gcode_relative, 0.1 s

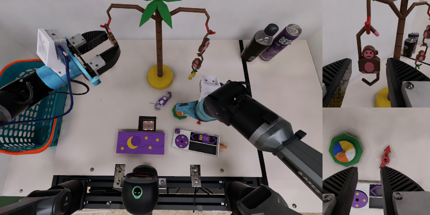R 261 -149 80, 14 0 -99, -12 -99 -2, 32. L 421 120 247, 64 -77 -6, -77 -64 0, 47. Camera 140 -27 583, 28 1 -96, 1 -100 -1

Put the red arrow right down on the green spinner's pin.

T1 G91 G1 X-0.5 Y-5.5 Z-9.0 A-0.1 B0.7 C-3.1 S34.4
T2 G91 G1 X0.0 Y0.0 Z0.0 A0.0 B0.0 C0.0 S48.1
